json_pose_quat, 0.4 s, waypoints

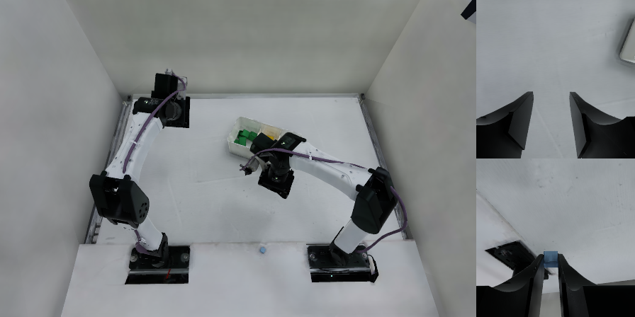R 182 -116 140, -4 3 -100, 92 -39 -4, 15. L 412 243 238, 64 -1 -77, -8 -100 -5, 44. Camera -179 38 963, 52 0 -86, -1 -100 0
{"right": {"position": [0.182, -0.116, 0.140], "rotation": [0.022, -0.835, -0.550, 0.007], "gripper": 0.015}, "left": {"position": [0.412, 0.243, 0.238], "rotation": [0.009, -0.939, 0.044, -0.342], "gripper": 0.044}}

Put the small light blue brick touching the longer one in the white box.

{"right": {"position": [0.342, -0.150, 0.147], "rotation": [0.049, -0.820, -0.569, -0.029], "gripper": 0.000}}
